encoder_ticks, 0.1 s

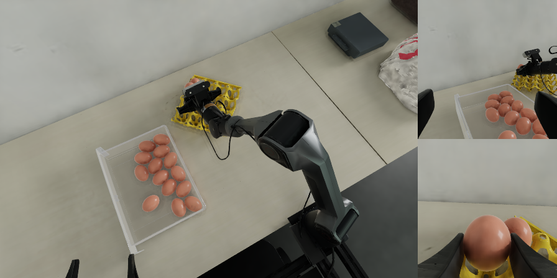R joints 19 132 -73 26 -38 -15, 571 -168 73, 94 4 -34, 4 -100 0, 42. L joints 9 0 0 99 -32 -94, 167 205 247, 92 -39 -1, -39 -91 -11, 99. Camera 117 -13 755, 35 -17 -92, -46 -89 -1
2263,3555,1214,2341,1619,1877,42,2154,2044,2046,3178,1680,974,99

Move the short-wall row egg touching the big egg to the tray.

2263,3571,1210,2336,1607,1888,36,2154,2044,2046,3178,1680,974,99
